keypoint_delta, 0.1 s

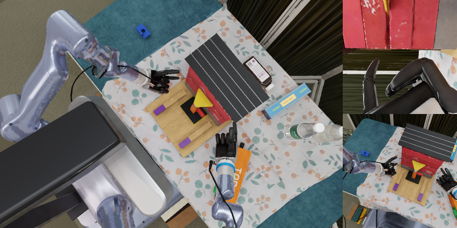R 224 935 101, 32 -39 86, 32 90 30, 93, tips -35 39 129, -36 147 138, -33 84 80, -50 84 71, -68 90 65. L 22 976 307, 85 -1 52, 1 100 0, 78, tips 47 44 130, 50 137 139, 39 83 80, 54 85 69, 70 91 59. Camera 1108, 0 99 16, 100 0 0

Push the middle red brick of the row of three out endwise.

R496498515489494498498502503t500501500i500499500m500500500r500500500 L500500500500496500500505500t500500500i500500500
